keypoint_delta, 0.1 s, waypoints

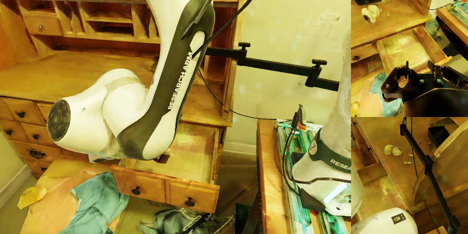R -56 472 443, 39 76 52, 80 1 -61, 63. Camera 509, 0 61 79, 100 0 0

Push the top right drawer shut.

R511508465491490510490495524
